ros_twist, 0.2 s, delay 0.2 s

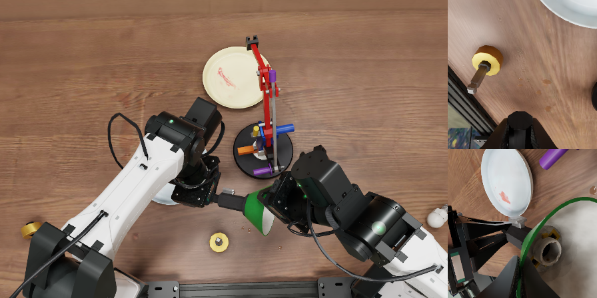R 181 -27 212, 28 60 -75, -42 -62 -66, 4. L 199 78 139, -23 -24 -94, 93 -33 -15, 15. Camera 36 40 917, 32 1 -95, -2 -100 -1

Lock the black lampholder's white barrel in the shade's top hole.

right_twist: {linear: {x: 0.031, y: -0.018, z: -0.035}, angular: {x: 0.22, y: 0.96, z: -0.29}}
right_gripper: {position: 0.000}
left_twist: {linear: {x: 0.000, y: -0.003, z: 0.000}, angular: {x: 0.00, y: 0.00, z: 0.00}}
left_gripper: {position: 0.000}
